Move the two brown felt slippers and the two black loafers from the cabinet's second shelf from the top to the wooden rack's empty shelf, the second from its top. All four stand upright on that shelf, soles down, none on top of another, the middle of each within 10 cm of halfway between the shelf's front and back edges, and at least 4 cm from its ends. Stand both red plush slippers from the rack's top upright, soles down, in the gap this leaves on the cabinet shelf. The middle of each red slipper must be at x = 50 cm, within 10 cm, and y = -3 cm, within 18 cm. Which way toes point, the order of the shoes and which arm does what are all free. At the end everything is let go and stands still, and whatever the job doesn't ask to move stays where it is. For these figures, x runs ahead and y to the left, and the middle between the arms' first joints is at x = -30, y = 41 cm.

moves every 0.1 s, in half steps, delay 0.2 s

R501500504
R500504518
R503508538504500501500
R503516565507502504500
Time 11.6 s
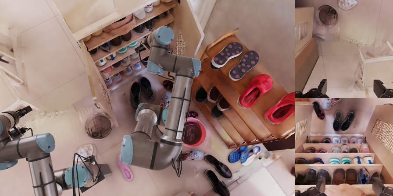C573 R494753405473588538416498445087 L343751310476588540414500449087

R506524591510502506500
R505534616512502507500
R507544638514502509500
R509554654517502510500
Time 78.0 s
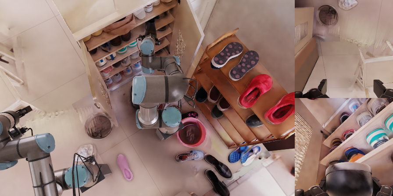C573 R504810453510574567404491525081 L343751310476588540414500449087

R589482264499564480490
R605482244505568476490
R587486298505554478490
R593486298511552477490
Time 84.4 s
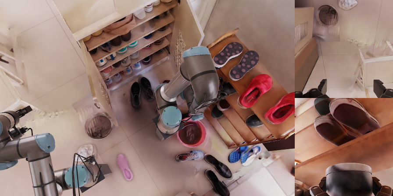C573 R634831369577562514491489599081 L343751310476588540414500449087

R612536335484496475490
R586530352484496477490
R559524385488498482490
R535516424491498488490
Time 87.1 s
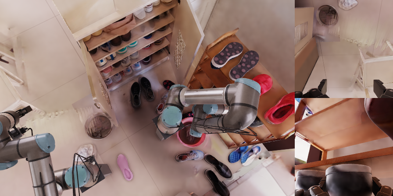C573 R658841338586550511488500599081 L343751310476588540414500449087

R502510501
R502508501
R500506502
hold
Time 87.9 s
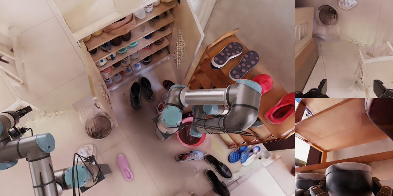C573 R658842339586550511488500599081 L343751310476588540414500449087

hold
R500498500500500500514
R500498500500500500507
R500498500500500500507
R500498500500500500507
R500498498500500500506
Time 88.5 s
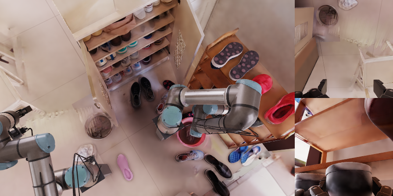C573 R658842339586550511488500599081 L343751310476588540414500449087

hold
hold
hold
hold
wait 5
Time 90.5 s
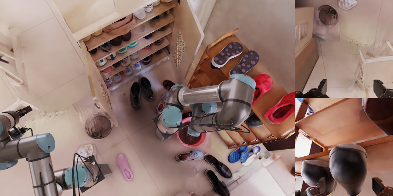C573 R655834338586550511488500599087 L343751310476588540414500449087

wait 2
R501500498
R506500490
R512496481500500502500
R519494467
R526486453501500506500
R531480439501500506500
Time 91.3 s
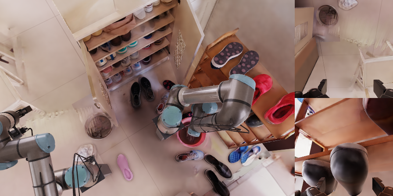C573 R655833337586550511488500599087 L343751310476588540414500449087

R534474426504502507500
R535466413504502507500
R532456404504502507500
R530448394506502507500
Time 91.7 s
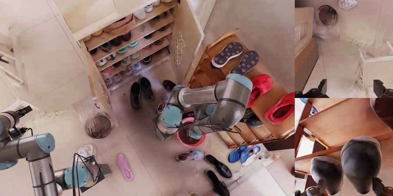C573 R658832330584553511488499599087 L343751310476588540414500449087

R522438388508504506500
R515428383510504506500
R506418381509504504500
R498410381511504502500
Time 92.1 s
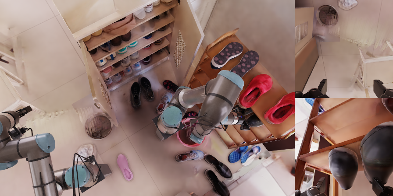C573 R662826318583555511489496599087 L343751310476588540414500449087

R489402385510506500500
R481398389512506499500
R473394397512506497500
R469394407511506495500
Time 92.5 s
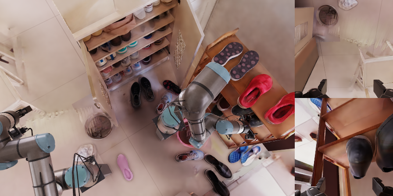C573 R662816304582555512491492599087 L343751310476588540414500449087

R464396418511508493500
R462400429511508493500
R463406441508508492500
R465416451508506492500
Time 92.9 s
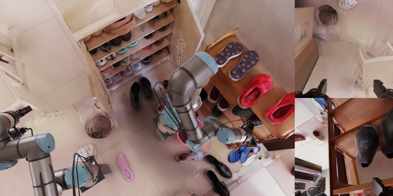C573 R659804292583554513493487599087 L343751310476588540414500449087

R468426460506506492500
R474440469505504495500
R481456480503504495500
R487472487
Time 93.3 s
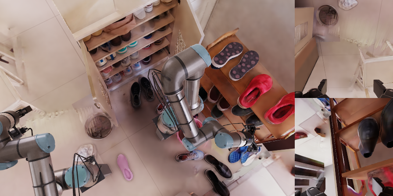C573 R655793286585551512496484599087 L343751310476588540414500449087

R492484494
R497492497
R498496499
hold
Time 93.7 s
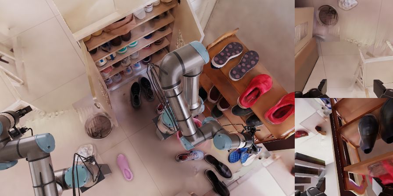C573 R653789284586549511497483598087 L343751310476588540414500449087

hold
hold
R503496512496496501500
R507486539488484503500
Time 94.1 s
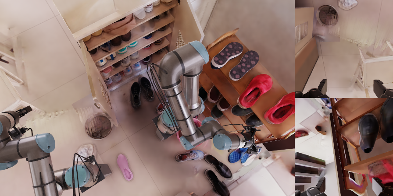C573 R653789284586549511497483598087 L343751310476588540414500449087

R510470584477468506500
R508454636463448507500
R497438684450432508500
R479426721442418508500
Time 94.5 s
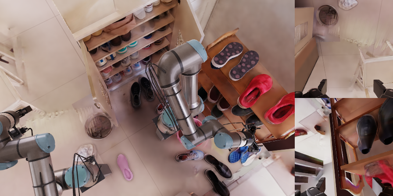C573 R653787288585550514491487599087 L343751310476588540414500449087

R457420741437412505500
R459436689451430504500
R445440680453434501500
R439448657461440499500
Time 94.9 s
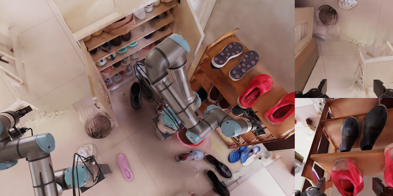C573 R652779312577557527462508592087 L343751310476588540414500449087

R445458629467452500500
R458470590477464499500
R472482556485478499500
R485490530492488500500
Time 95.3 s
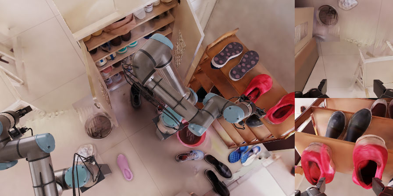C573 R646773331569563535440522577087 L343751310476588540414500449087

R491496514496494501500
R496498507
hold
hold
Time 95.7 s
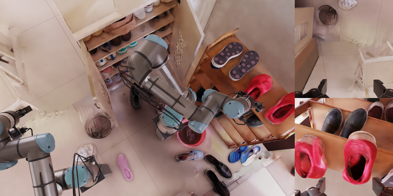C573 R643771336567565537435526572087 L343751310476588540414500449087

hold
hold
hold
hold
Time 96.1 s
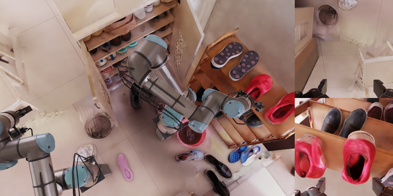C573 R643771336566565537435526571087 L343751310476588540414500449087

R508512500500502500460
R513522501500502500460
R519532502500502500460
R521538503
R522540505502502500464
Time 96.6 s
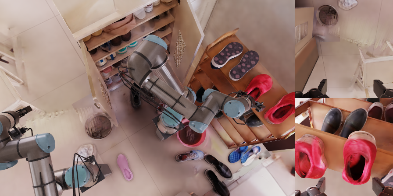C573 R644772336567565537435526571080 L343751310476588540414500449087

R522538505502502500480
R519536504500502500490
R515528503500502500490
R513526503
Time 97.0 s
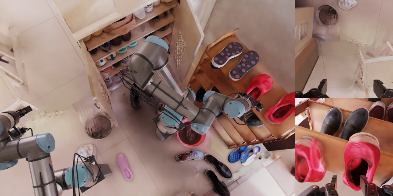C573 R646776337567565537436526572044 L343751310476588540414500449087

R511524502
R509524502
R509524502
R509522502
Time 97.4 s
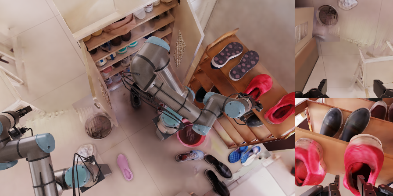C573 R648779337567565536436526572037 L343751310476588540414500449087

R509520502
R506520501
R506518501
R504516501
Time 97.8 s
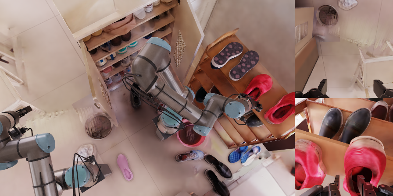C573 R649782337567565536436526572037 L343751310476588540414500449087

R504514501
R504514501
R504512501
R504512501
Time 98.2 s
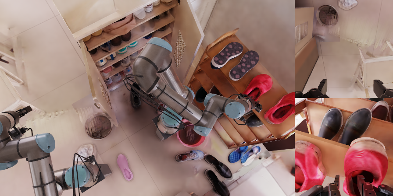C573 R650783337567565536436526572037 L343751310476588540414500449087

R502510501
R502510501
R502510501
R502510501
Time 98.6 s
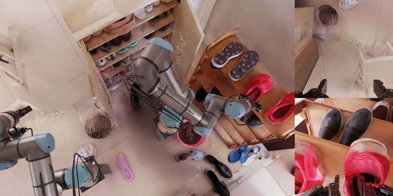C573 R651784337567565536436526572037 L343751310476588540414500449087

R502510501
R502510501
R502510500
R502510500
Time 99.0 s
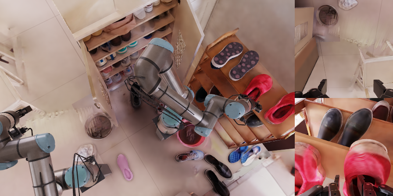C573 R651785337567565536436526572037 L343751310476588540414500449087

R502508500
R502506500
R502504500
R500504502
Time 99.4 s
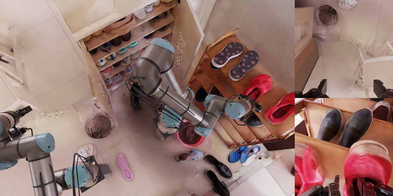C573 R651786337567565536436526572037 L343751310476588540414500449087

hold
hold
hold
R500500500500500500463
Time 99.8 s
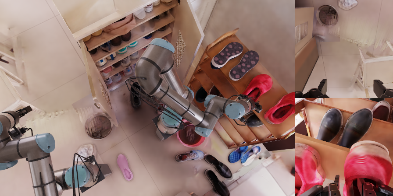C573 R651787337567565536436526572037 L343751310476588540414500449087

R500500500500500500462
R500500498500500500463
hold
R500498498500500500476
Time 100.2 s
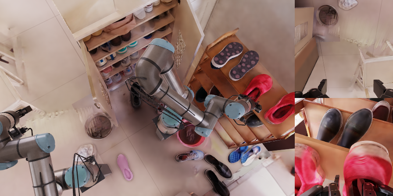C573 R651787338567565536436526572031 L343751310476588540414500449087

R500498500500500500483
R500454500500500500483
R500410500500500500483
R502366500
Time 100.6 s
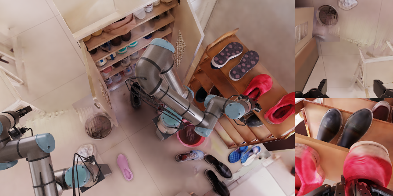C573 R651787338567565536436526572016 L343751310476588540414500449087

R500338500
R500366500
R498404500
R498444500
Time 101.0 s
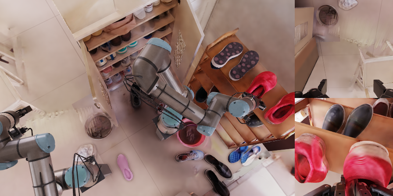C573 R652774337567565536436526572016 L343751310476588540414500449087

R500470500
R500484500
R500492500
R500496500
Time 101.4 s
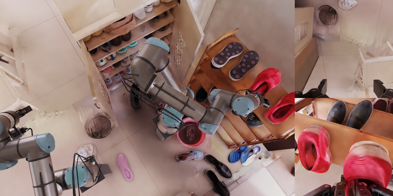C573 R651765337567565536436526572016 L343751310476588540414500449087

hold
hold
hold
hold
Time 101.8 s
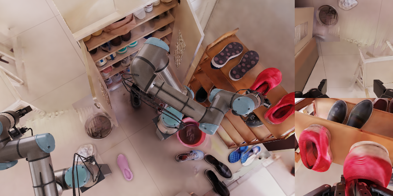C573 R651764337567565536436526572016 L343751310476588540414500449087

R498496509
R490478533504494501490
R472450573511488502490
R449416619517478502490
R418382664524470505490
R382354701528464506490
R398378665524470505490
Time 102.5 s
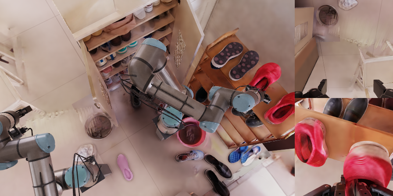C573 R649759345565564541433523570016 L343751310476588540414500449087

R365364681527466508490
R332352691529464509490
R358382654523470509490
R320368665525466510490
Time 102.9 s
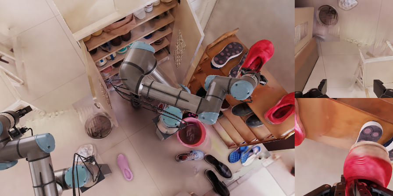C573 R636743366557560556423515563016 L343751310476588540414500449087

R362404618518474508490
R325390629521470509490
R293382630524468513490
R327404603519474510490
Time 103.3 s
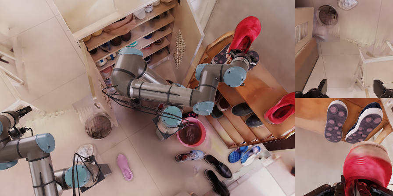C573 R617728385547555569415506553016 L343751310476588540414500449087

R307402602519472512490
R305408588519474512490
R313418578517474512490
R343434558515480511490
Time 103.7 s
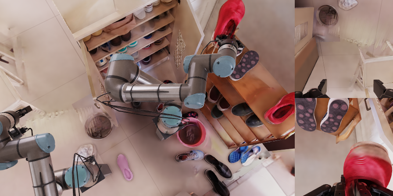C573 R595716399536551578410498543016 L343751310476588540414500449087

R392456538510486508490
R433474522505492505490
R464486511
R481492507
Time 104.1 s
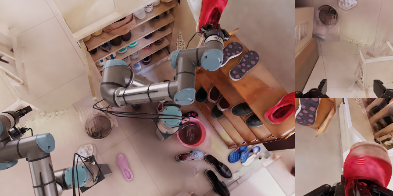C573 R577708406527547584406492534016 L343751310476588540414500449087

R490496502
R494498501
hold
hold
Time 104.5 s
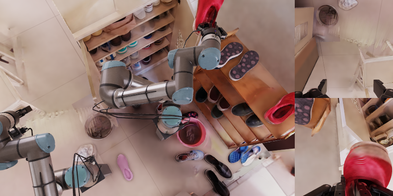C573 R574706407525547585406491533016 L343751310476588540414500449087

hold
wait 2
R502508501500496500490
R502532510498490500490
R501568522498478500490
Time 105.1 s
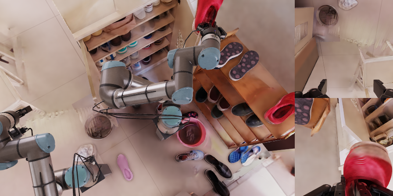C573 R573706407525547585406491533016 L343751310476588540414500449087

R496614542496466501490
R480664560494452499490
R454714581492440500490
R416760594489430498490
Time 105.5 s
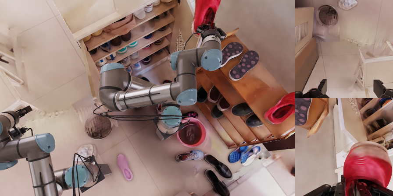C573 R573713410519547586404491526016 L343751310476588540414500449087

R422714577491444498490
R383740578491440498490
R404676554494456499490
R362712552493448498490
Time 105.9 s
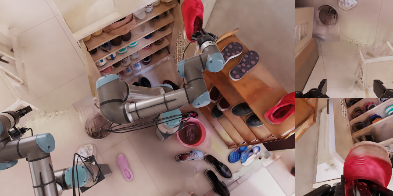C573 R566739419497551586400492501016 L343751310476588540414500449087

R316742540493440498490
R342700528493450498490
R303724509493444498490
R350664499495458497490
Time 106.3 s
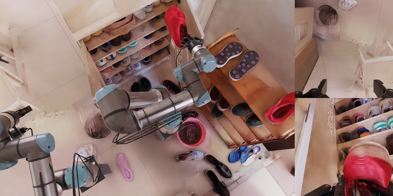C573 R551764426479553582402493480016 L343751310476588540414500449087

R320682478495452497490
R302688457495450497490
R338650459495460497490
R335646445495460497490
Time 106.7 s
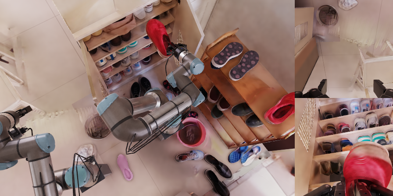C573 R530787427463555575408493460016 L343751310476588540414500449087

R352626439495464497490
R378602445497470497490
R413572457498480499490
R446544472500488498490
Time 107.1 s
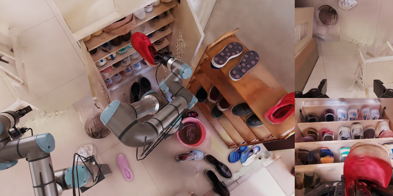C573 R510805421452557566416493445016 L343751310476588540414500449087

R471524484500494500490
R486512493
R493506496
R496504499
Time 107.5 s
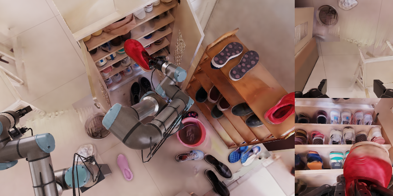C573 R502811417448558563420494440016 L343751310476588540414500449087

hold
hold
hold
hold
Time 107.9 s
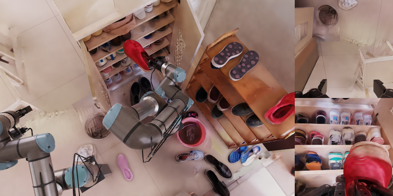C573 R501812417448558563421494440016 L343751310476588540414500449087

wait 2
R505498503498500499490
R514494515496500493490
R527488537490500486490
R543484568489502478490
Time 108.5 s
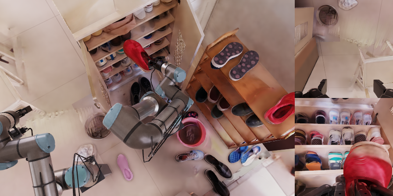C573 R501812417448558562421493440016 L343751310476588540414500449087

R558480605487504470490
R566480647487508462490
R568484689490512459490
R559492728495518456490
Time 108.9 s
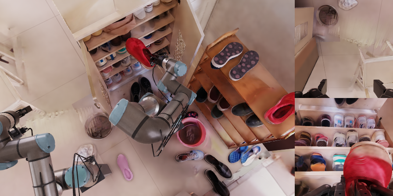C573 R506810423453565560420497440016 L343751310476588540414500449087

R540500760504524458490
R522504709507520468490
R499512716514522472490
R476520714517524477490
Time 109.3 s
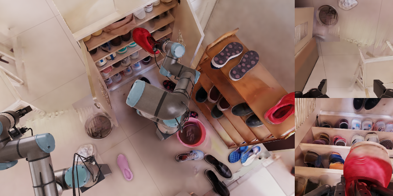C573 R514809448469574560417509445016 L343751310476588540414500449087

R456528716522526480490
R441532706525526484490
R436532676524524488490
R443528631518518491490
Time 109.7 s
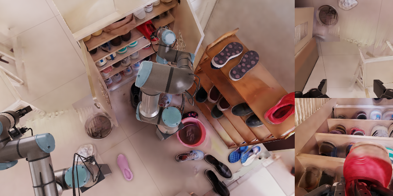C573 R512811474482572567414521454016 L343751310476588540414500449087

R461518584513512495490
R475510549508506498490
R488504526506504499490
R495502512
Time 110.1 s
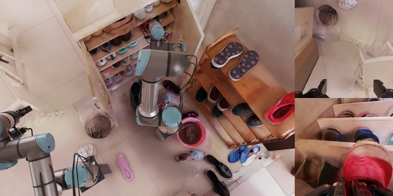C573 R505815491491567573411528463016 L343751310476588540414500449087

R499500506
hold
hold
hold
